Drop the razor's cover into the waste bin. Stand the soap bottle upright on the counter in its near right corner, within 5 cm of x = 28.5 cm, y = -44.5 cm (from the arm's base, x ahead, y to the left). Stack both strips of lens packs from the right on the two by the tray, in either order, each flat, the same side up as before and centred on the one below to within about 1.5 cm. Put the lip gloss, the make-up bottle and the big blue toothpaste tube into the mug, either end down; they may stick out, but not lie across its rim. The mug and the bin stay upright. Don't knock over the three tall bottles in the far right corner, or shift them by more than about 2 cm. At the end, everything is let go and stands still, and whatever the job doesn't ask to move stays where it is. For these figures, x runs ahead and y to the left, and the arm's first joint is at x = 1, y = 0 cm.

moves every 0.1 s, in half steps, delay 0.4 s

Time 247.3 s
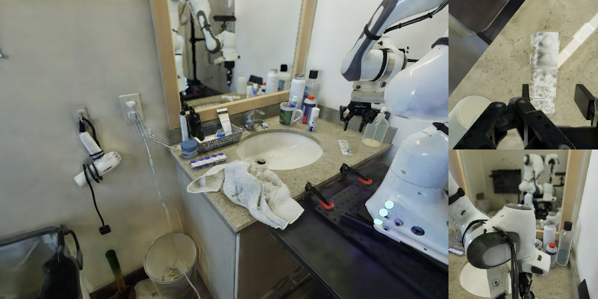C530 R636604462502600499405502530054e621456382

R499506508
R498502504
hold
R499496499
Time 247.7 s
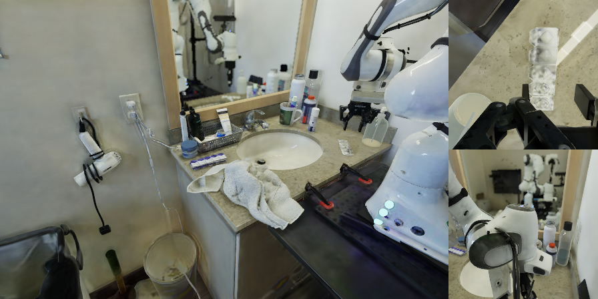C530 R637604463500600500404500529054e621456383

R497496497
R497496497
R497496497
R497496497
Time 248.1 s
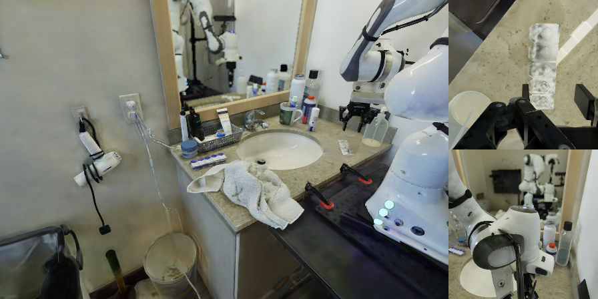C530 R637605465500600500404500529054e622457385

R497496497
R497496497
R497496497
R499496496
R499496496
R499496496
R499498496
R500500494
R500500494
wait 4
